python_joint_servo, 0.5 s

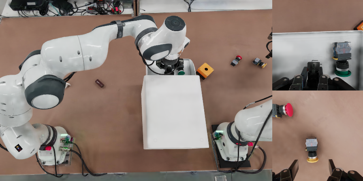R joints -11 21 -23 -117 9 137 -84, 493 -866 120, -2 -4 -100, 70 -72 2, 62. L joints -49 36 -23 -73 14 114 -69, 318 -158 265, 5 -11 -99, -5 -99 11, 23. Camera -95 12 1038, 36 1 -93, -2 -100 -2
right.servo_j([-0.198, 0.372, -0.406, -2.048, 0.160, 2.395, -1.466])
right.gripper.move(0.062)
left.servo_j([-0.861, 0.624, -0.397, -1.279, 0.237, 1.983, -1.206])
left.gripper.move(0.023)

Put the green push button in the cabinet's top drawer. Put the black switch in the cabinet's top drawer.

right.servo_j([-0.227, 0.373, -0.381, -2.045, 0.209, 2.390, -1.517])
left.servo_j([-0.870, 0.643, -0.364, -1.285, 0.275, 2.027, -1.254])
left.gripper.move(0.000)
